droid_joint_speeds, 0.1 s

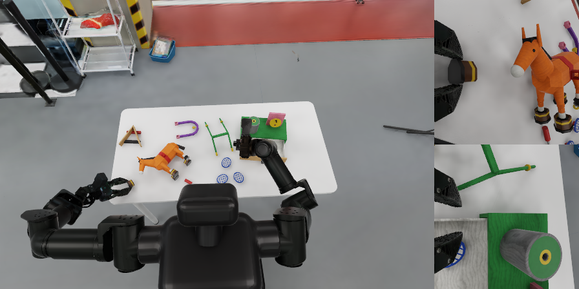R joints -32 -26 28 -93 -90 54 -69, 550 -175 80, 52 -6 -85, -12 -99 0, 38. L joints -32 81 -83 -74 54 -29 -35, 355 427 18, 45 -59 -67, -81 -59 -2, 35. Camera -96 -15 1280, 47 -2 -88, -3 -100 0

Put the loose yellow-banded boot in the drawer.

[0.00, 0.00, 0.00, 0.00, 0.00, 0.00, 0.00, 0.60, -0.01, 0.04, 0.00, -0.04, 0.01, 0.02, 0.01, 1.00]
